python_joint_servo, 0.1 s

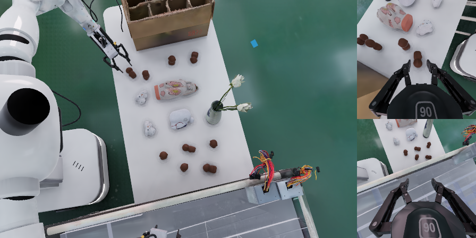R joints 147 -9 -102 72 -63 -92 11, 343 -351 340, 26 45 -85, 94 -32 12, 74. L joints -18 23 27 -32 33 69 57, 227 414 57, 41 -47 -78, -86 -48 -17, 53. Camera 404 -215 1333, 4 24 -97, 99 -15 0
right.servo_j([2.564, -0.149, -1.777, 1.264, -1.091, -1.604, 0.195])
right.gripper.move(0.074)
left.servo_j([-0.313, 0.400, 0.472, -0.564, 0.582, 1.198, 0.992])
left.gripper.move(0.053)

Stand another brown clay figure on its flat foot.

left.servo_j([-0.326, 0.409, 0.479, -0.571, 0.590, 1.180, 0.986])
left.gripper.move(0.054)
